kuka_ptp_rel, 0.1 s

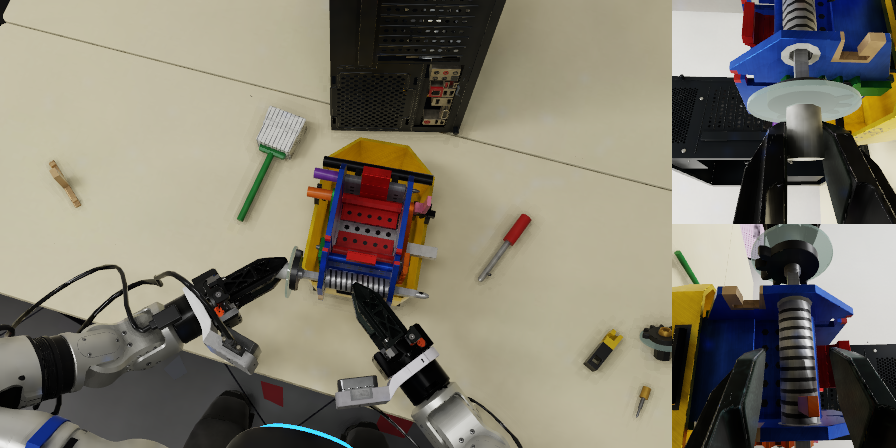R joints -45 -71 77 -40 -28 21 -25, 261 0 168, 59 80 2, -1 -2 100, 37. L joints -37 94 -69 -38 17 5 36, 265 97 167, 74 -67 -2, -4 -2 -100, 18. Camera 81 -28 942, 31 10 -95, 30 -96 0

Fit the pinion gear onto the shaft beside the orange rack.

R: GRIP(37.8)
L: PTP_REL {A1 -0.24, A2 -0.72, A3 0.03, A4 -0.55, A5 0.14, A6 1.07, A7 -0.74}
L: GRIP(0.0)
